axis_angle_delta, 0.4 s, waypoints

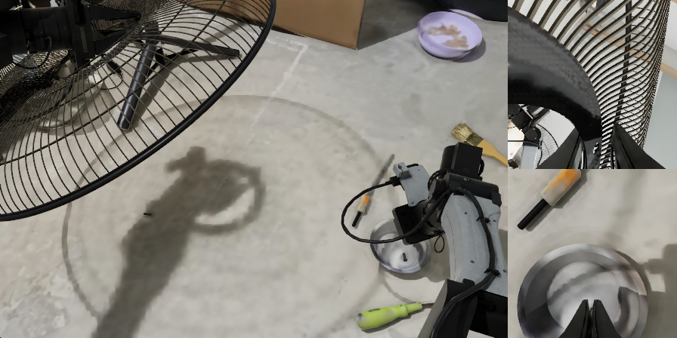R 470 -287 82, 30 19 -93, 57 -82 1, 4. L 465 200 437, 66 -71 -23, 46 14 88, 20. Camera -26 -137 879, 55 17 -82, 29 -96 0

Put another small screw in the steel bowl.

right position: -1.4 0.2 -2.6; rotation: 0.25 0.24 0.94 5.1; gripper: 0.0
left position: 0.0 0.0 0.0; rotation: 0.09 0.99 -0.05 0.1; gripper: 0.0
